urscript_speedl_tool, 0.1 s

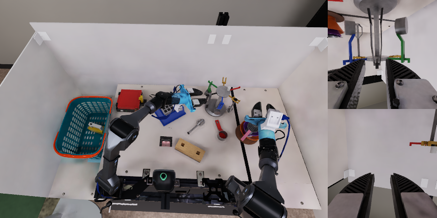R 463 682 414, 26 12 96, -96 5 26, 30. L 198 753 514, 89 34 30, -31 -2 95, 33. Camera 1077, -1 86 50, 100 1 0

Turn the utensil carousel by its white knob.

speedl(in_tool([0.007, 0.167, 0.154, -0.68, 0.25, -0.07]), a=5) # right
rq_move(160) # right
speedl(in_tool([0.001, 0.009, 0.000, 0.00, 0.00, 0.00]), a=5) # left
rq_move(164) # left
